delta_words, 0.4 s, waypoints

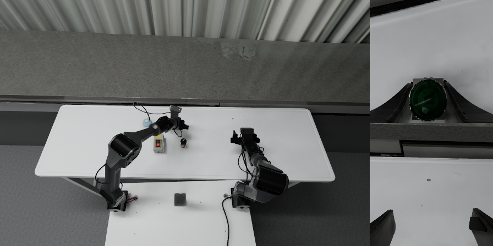R 304 928 487, 0 47 88, 100 0 0, 69. L -30 960 566, 25 80 54, 93 -5 -36, 29. Camera 1029, 0 86 51, 100 0 0

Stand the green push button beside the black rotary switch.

R right 0 tipaway 0 open 1 L right 106 down 3 near 42 cw 20 close 15
